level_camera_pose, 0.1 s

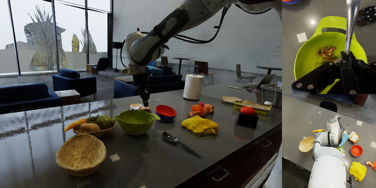R 40 279 803, 24 97 7, 29 0 -96, 7. Camera 446, 1 27 96, 100 -5 0
R510570451524597507529500404007

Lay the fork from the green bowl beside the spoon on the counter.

R511569448522597506525500403000
